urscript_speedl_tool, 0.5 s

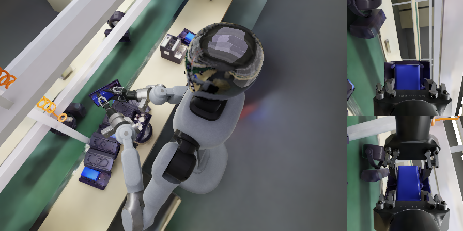R -361 876 456, -98 16 12, -13 -97 21, 54. L -394 871 434, -62 24 75, -12 -97 21, 67. Camera 1911, 0 93 35, 100 0 0

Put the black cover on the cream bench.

speedl(in_tool([0.000, 0.000, 0.000, 0.00, 0.00, 0.00]), a=5) # right
rq_move(154) # right
speedl(in_tool([-0.001, 0.000, -0.003, -0.01, 0.00, 0.00]), a=5) # left
rq_move(78) # left
